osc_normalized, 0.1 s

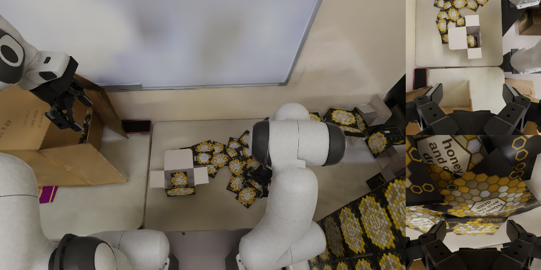R 282 -241 16, -48 46 -74, -69 -73 -1, 85. L 325 332 561, -1 -30 -96, -100 2 1, 85. Camera -102 11 1097, 55 -3 -84, -4 -100 1

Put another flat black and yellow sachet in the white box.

[-0.001, 0.000, 0.002, 0.000, 0.000, 0.000, -0.34, 0.000, 0.000, 0.000, 0.000, 0.000, 0.000, -1.00]
